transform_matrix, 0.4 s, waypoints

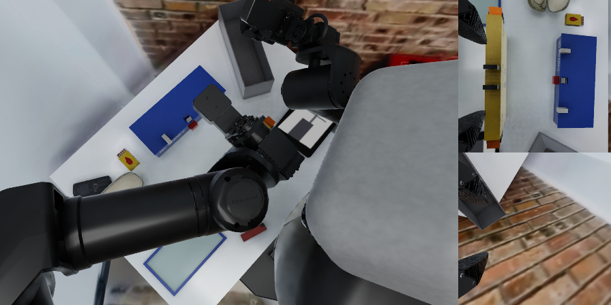R 483 -283 247, 82 -22 -53, 19 -77 61, 68. L 260 5 220, 26 0 -97, 0 -100 0, 92. Camera 183 100 854, 13 -14 -98, -72 -69 0
right matrix: 0.541 0.188 0.820 0.483 0.599 -0.770 -0.218 -0.283 0.591 0.609 -0.529 0.247; gripper: 0.068
left matrix: 0.965 -0.005 0.261 0.260 -0.006 -1.000 0.003 0.005 0.261 -0.004 -0.965 0.220; gripper: 0.092

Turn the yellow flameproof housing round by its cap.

right matrix: 0.256 0.348 0.902 0.427 0.877 -0.475 -0.066 -0.255 0.406 0.808 -0.427 0.222
left matrix: 0.966 -0.006 0.260 0.260 -0.007 -1.000 0.002 0.005 0.260 -0.004 -0.966 0.220
